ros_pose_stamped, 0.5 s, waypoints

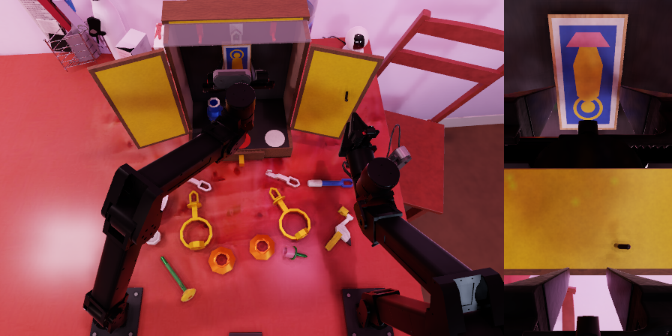R 415 -253 232, 100 6 0, 0 0 100, 40. L 575 21 251, 100 6 0, -6 100 0, 70. Camera -5 -4 861, 43 -2 -90, 0 -100 2
right_pose: {position: {x: 0.4147, y: -0.2534, z: 0.2323}, orientation: {x: 0.485, y: 0.515, z: 0.516, w: 0.483}}
right_gripper: {position: 0.0400}
left_pose: {position: {x: 0.5752, y: 0.0208, z: 0.2510}, orientation: {x: -0.022, y: 0.706, z: 0.022, w: 0.707}}
left_gripper: {position: 0.0697}

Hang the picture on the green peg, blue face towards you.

right_pose: {position: {x: 0.4148, y: -0.2536, z: 0.2324}, orientation: {x: 0.485, y: 0.515, z: 0.515, w: 0.483}}
right_gripper: {position: 0.0402}
left_pose: {position: {x: 0.5770, y: 0.0213, z: 0.2401}, orientation: {x: -0.021, y: 0.703, z: 0.021, w: 0.711}}
left_gripper: {position: 0.0283}
